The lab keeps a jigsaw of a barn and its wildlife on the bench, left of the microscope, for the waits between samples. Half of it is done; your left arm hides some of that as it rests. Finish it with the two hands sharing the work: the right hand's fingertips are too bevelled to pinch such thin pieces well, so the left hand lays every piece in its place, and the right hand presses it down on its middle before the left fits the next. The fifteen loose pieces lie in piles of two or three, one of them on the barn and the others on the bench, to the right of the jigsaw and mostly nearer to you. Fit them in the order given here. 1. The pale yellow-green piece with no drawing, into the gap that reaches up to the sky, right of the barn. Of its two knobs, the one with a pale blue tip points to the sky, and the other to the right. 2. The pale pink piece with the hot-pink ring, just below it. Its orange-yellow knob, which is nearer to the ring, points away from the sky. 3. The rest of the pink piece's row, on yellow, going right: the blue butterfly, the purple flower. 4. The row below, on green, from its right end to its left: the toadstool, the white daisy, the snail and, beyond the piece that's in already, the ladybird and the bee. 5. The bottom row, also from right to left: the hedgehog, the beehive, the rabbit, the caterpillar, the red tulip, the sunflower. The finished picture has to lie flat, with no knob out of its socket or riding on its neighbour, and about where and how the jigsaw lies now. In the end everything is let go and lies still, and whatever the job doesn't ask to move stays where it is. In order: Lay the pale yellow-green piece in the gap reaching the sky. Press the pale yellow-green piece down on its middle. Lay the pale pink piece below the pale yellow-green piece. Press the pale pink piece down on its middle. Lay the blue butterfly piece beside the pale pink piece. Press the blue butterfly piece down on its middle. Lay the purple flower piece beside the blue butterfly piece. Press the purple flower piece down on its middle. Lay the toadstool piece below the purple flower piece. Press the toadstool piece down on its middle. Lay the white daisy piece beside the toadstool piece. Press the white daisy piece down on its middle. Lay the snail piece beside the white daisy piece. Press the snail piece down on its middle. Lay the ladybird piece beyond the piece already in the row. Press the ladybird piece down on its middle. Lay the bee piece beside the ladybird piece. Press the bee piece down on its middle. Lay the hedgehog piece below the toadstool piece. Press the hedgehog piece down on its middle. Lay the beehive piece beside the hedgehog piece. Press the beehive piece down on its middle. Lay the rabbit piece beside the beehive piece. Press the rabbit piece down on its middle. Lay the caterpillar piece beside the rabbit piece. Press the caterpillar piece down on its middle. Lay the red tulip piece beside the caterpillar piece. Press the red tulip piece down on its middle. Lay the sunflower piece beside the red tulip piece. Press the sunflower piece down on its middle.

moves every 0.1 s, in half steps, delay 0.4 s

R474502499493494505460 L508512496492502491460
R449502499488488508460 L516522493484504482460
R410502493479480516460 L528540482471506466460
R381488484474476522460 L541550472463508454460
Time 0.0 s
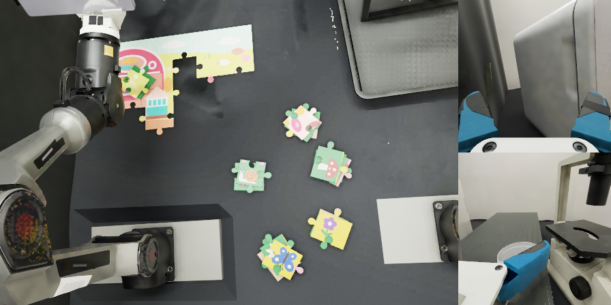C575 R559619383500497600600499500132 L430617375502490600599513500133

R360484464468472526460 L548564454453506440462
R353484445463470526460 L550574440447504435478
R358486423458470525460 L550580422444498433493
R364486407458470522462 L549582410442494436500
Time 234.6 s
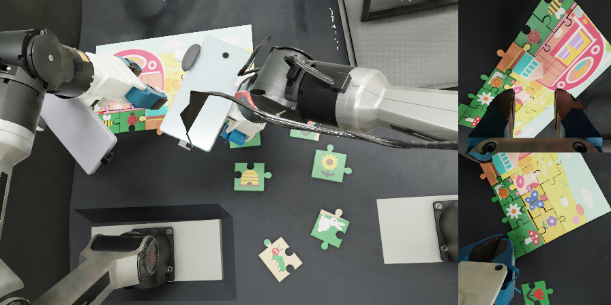C575 R471665301464592517542500591000 L435657317505596526434484574051

hold
hold
hold
R507486482496502507500 L500500500500500500506
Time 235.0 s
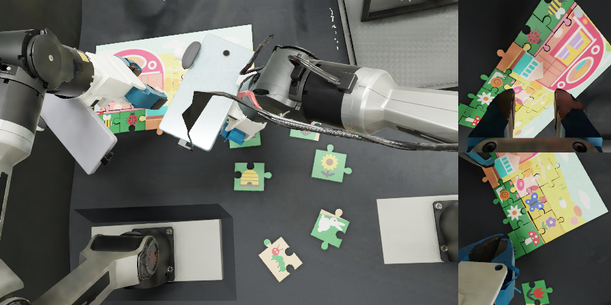C575 R471663301463591518543500590000 L435657317505596526434484574051

R512474463493506518500 L500500500500500500506
R524454437489512532500 L520492491504510501500
R528438417483516546500 L541482482512518502500
R545434402480524559500 L580488457513538503500
R559436395475530568500 L608496436512554505500
R562458413476532566500 L617514416508564506500
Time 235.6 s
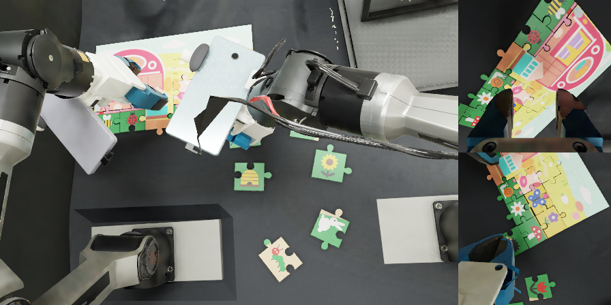C575 R474661297459590517544503590000 L435657317505596526435483574056

R559474435474532562500 L613522405506568508500
R544488463480528549500 L598534395504570511500
R528494482486522535500 L588540388501572511500
R511492499493514520500 L565542403495558512500
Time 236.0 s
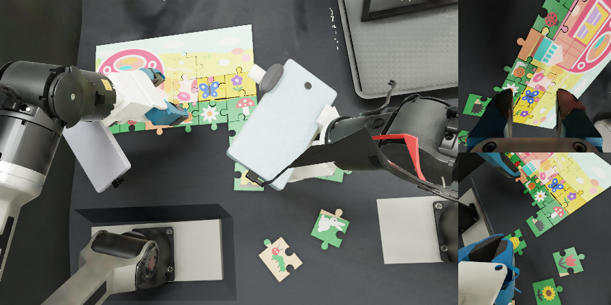C575 R484652280436575515550527582000 L448655309510595530451479585056

R501490506495510512500 L548540420493546512500
R495488506499506507500 L533534452487526513500
R495490506 L523534470482512516500
R495492506 L515530482482504516500
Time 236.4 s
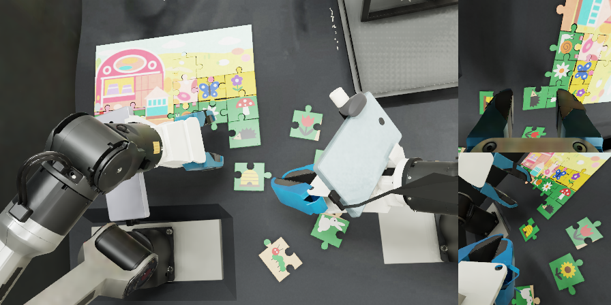C575 R492651272421559517551547572000 L465661290516596524489477597056

R496494507 L514522483483500514500
R498494506 L510516485485500511500
R497498503 L510512488488500508500
L506510487491502505500
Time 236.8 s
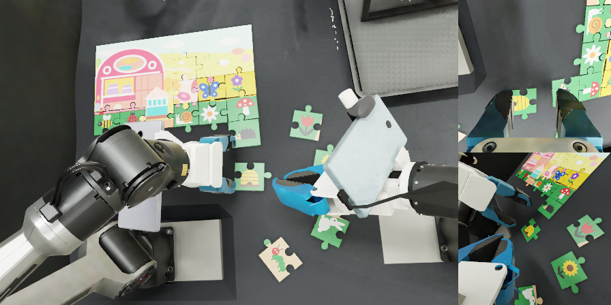C575 R492651272420557518551550570000 L470667282513598516505483599056

L505506488493502505500
L503502490495502503500
L504502493
L502500494
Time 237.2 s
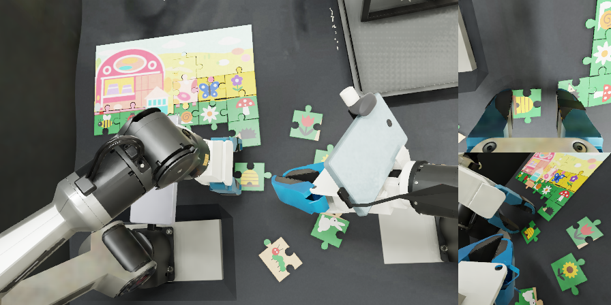C575 R491650273419556519552550569000 L471670282508599510505490599056

L502500494
L502500494
L501500496
L501500496
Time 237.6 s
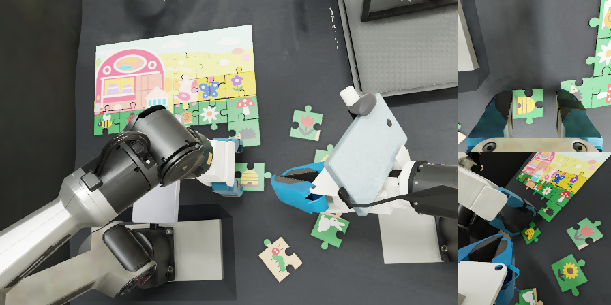C575 R491650273419556520551550569000 L472670281507599508505492600056

hold
hold
hold
hold
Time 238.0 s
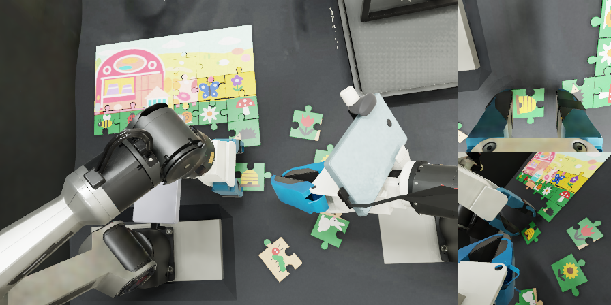C575 R491650273419556520551550569000 L472670281507600507505493600056

L503506497497500503500
L505512494492500506500
L506514492492498506500
L505512491492498506500
L502510494493498505500
L501508496495498503500
